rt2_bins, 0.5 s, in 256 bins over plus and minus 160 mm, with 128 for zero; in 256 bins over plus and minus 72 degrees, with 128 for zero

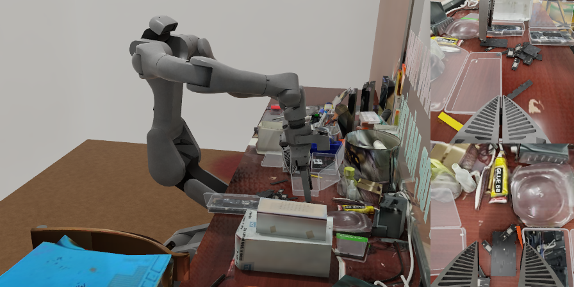R 347 -185 59, 21 4 -98, 14 -99 -1, 81. L 241 34 30, 17 -68 -71, -97 -24 0, 2. Base. Camera 592 -1737 796, -33 88 -34, 94 35 0

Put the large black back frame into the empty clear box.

0 124 126 125 127 129 128 92 128 128 128 128 128 128 255 128 128 128
